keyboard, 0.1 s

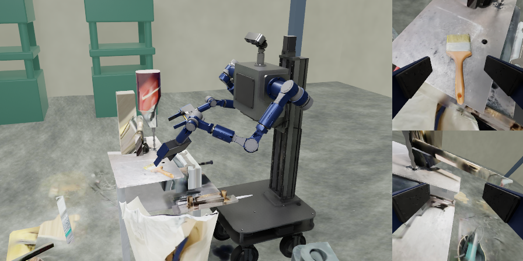R -153 734 2158, -88 36 -31, -42 -29 86, 86. L -167 745 1593, -48 77 43, 68 1 73, 86. Camera 993, 0 34 94, 100 0 0

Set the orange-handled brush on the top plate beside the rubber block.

L> x5
